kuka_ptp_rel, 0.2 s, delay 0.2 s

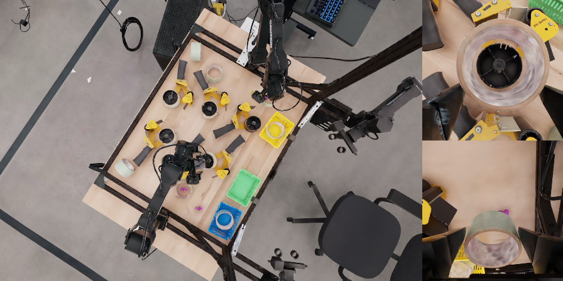R joints 38 63 40 -59 -8 -40, -128 -331 87, -19 4 -98, -19 -98 0, 79. L joints 9 90 60 -43 26 59, -27 125 105, -39 -32 -86, -59 81 -4, 78. Camera -53 80 1090, 4 -7 -100, -86 -51 0

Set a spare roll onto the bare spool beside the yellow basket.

R: PTP_REL {A1 -6.89, A2 6.84, A3 4.00, A4 5.78, A5 -2.46, A6 0.79}
R: GRIP(38.3)
L: GRIP(38.3)
